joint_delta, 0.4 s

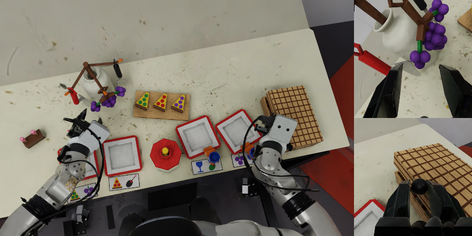R joints 15 -69 -6 -32 80 5 -54, 261 -332 103, 77 -48 -42, -53 -85 1, 18. L joints -44 77 -49 -25 -44 28 17, 356 140 110, 86 -30 -40, -50 -61 -61, 40. Camera 68 -26 935, 28 -6 -96, -20 -98 0

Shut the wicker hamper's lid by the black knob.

R471538562508452490488497 L500500500500500500500502
